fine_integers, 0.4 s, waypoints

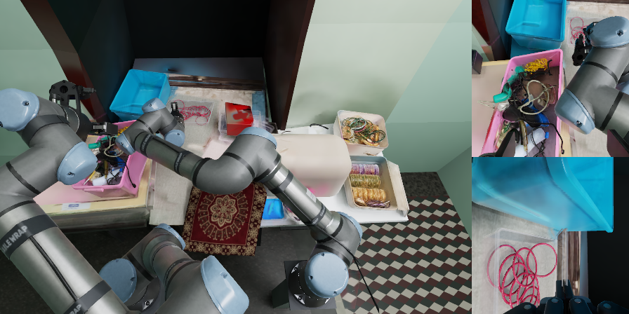R 750 222 110, 89 14 -44, 45 -1 89, 4. L 373 356 427, 50 0 -87, -1 -100 0, 87. Camera -115 -22 1050, 53 -3 -84, -3 -100 1
74976,22175,10951,15119,16336,10926,372,37321,35579,42697,30352,-174,8042,8740

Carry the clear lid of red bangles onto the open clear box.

75124,21951,7981,13174,14842,11967,3,37322,35580,42700,30352,-174,8043,8742
